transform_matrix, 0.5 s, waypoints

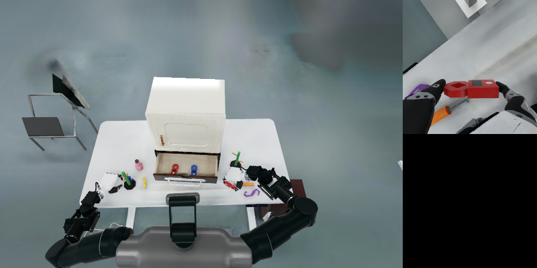R 357 -211 64, -15 4 -99, 54 84 -4, 64, tips 10 97 204, 9 185 212, -5 121 139, -23 127 137, -41 133 146. L 366 391 48, 32 -35 -88, 93 -7 37, 22, tips 4 112 199, 6 163 204, 14 120 137, 31 123 129, 49 129 136. Camera -140 -47 1267, 57 0 -82, 2 -100 1
right matrix: -0.831 0.537 -0.145 0.357 0.537 0.842 0.041 -0.211 0.144 -0.044 -0.989 0.064; gripper: 0.064; thumb: 0.010 0.097 0.204; index: 0.009 0.185 0.212; middle: -0.005 0.121 0.139; ring: -0.023 0.127 0.137; little: -0.041 0.133 0.146
left matrix: 0.195 0.926 0.322 0.366 0.934 -0.075 -0.350 0.391 -0.300 0.369 -0.879 0.048; gripper: 0.022; thumb: 0.004 0.112 0.199; index: 0.006 0.163 0.204; middle: 0.014 0.120 0.137; ring: 0.031 0.123 0.129; little: 0.049 0.129 0.136

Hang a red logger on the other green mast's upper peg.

right matrix: -0.505 0.853 0.131 0.488 0.841 0.452 0.298 -0.200 0.195 0.260 -0.946 0.174; gripper: 0.018
left matrix: 0.196 0.926 0.323 0.366 0.933 -0.075 -0.351 0.391 -0.301 0.371 -0.879 0.048; gripper: 0.028; index: 0.006 0.163 0.203
